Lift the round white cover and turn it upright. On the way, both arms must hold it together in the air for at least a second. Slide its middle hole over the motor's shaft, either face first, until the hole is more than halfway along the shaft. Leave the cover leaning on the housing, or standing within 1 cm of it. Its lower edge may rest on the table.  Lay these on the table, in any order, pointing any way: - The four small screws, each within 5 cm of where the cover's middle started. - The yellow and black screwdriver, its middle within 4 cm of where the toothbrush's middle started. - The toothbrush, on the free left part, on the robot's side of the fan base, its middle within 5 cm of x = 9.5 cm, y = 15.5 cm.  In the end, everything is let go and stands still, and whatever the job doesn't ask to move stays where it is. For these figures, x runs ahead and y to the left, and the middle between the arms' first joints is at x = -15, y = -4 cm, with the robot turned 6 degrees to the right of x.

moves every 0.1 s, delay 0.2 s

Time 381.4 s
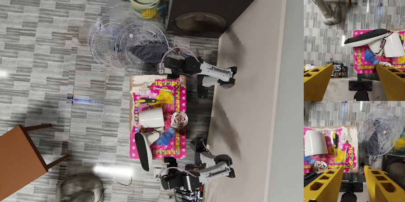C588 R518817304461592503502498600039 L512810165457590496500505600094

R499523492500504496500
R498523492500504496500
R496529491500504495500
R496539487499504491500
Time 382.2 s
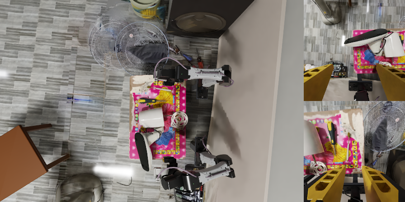C588 R517837296476597503505499600034 L512810165457590496500505600094

R497529491500504493500
R498528491500504493500
R495531490500504494500
R496540487500504491500
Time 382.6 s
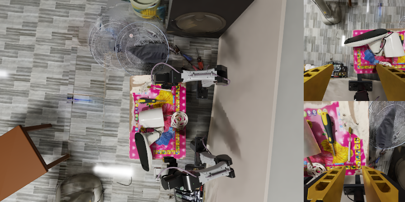C588 R516847292485599502506499600034 L512810165457590496500505600094

R499530491500504493500
R499525492500503495500
R497522493500503497500
R498525492500502495500
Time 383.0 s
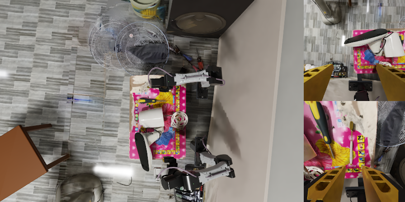C588 R515858289493600502509498600034 L512810165457590496500505600094

R500524493500502495500
R499520493499502496500
R499516494499502498500
R499513495
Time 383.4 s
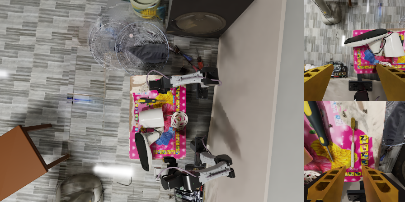C588 R514865287498600503510498599034 L512810165457590496500505600094

R500512495499501498500
R500511495
R500512495
R500512495499501498500
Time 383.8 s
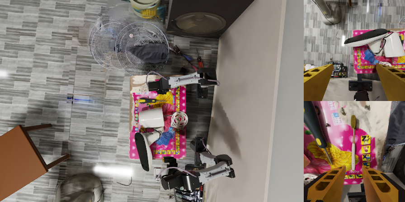C588 R514869286499600503511497599034 L512810165457590496500505600094

R501509496
R501506497
R500503497
R500503497
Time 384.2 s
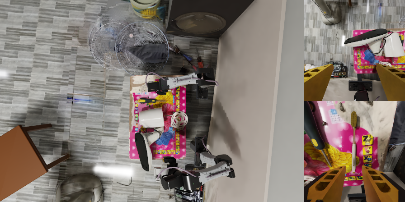C588 R514871286501600503511497599034 L512810165457590496500505600094

R500503497
R500503497
R500503497
R500502498
hold
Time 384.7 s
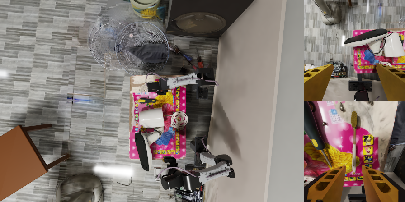C588 R514872285501600503512497599034 L512810165457590496500505600094

hold
hold
R500509501
R500518502500502500500
R503522502
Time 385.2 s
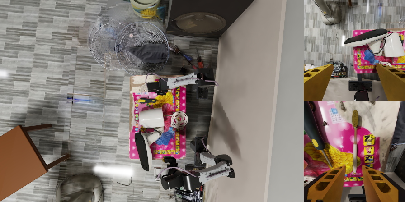C588 R513872285501600502512498599034 L512810165457590496500505600094

R503520502501503499500
R502513502
R501510502
R500509502
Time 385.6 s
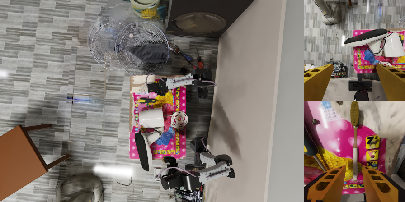C588 R514879285501600502514498599034 L512810165457590496500505600094

R500508502
R501508502500501498500
R502507502
R501508502
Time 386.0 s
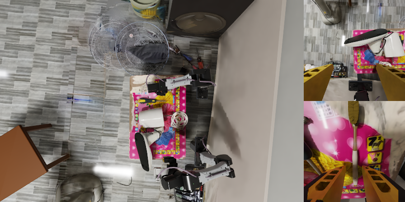C588 R514882285501600502515498599034 L512810165457590496500505600094

R501506502
R501503502
R501503502
R501503502
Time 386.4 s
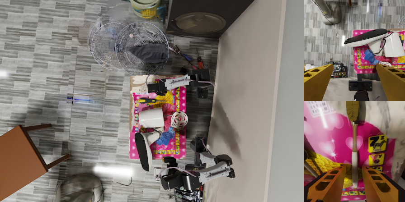C588 R514884285502600502515498599034 L512810165457590496500505600094

R501503502
R501503502
R501502502
R501502502
R500502502
R501502502501500499466
R501502502501500499466
R501502502500500499489
R501502502500500499490
R501502501500500499490
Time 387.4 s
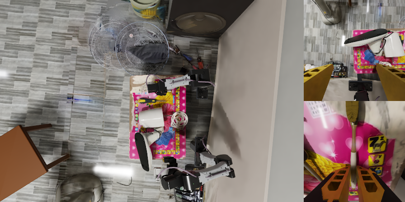C588 R514884285502600502515498599011 L512810165457590496500505600094

R501502500
R501502500
R501502500
R501502501
R501502501
R501502500
R501502500
R501502500
R501502500
R501502500
R501502501
R501502501
R501502500
R501496500
R502489500
R501489500
R498490500
R496490500
R496490500
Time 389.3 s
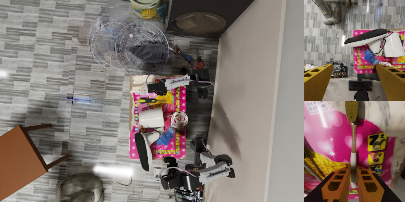C588 R515884285503600502515497599011 L512810165457590496500505600094

R496490500
R496490500
R496478497500496503490
R496467495500492503490
R496455490499485505490
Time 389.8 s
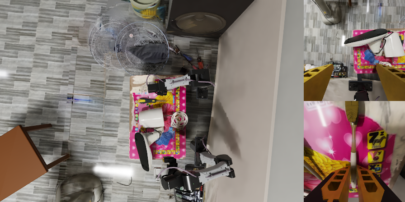C588 R516883285506600503515497599011 L512810165457590496500505600094

R496449485499479507490
R500451481499475507490
R501455479499473506490
R502460478499473505490
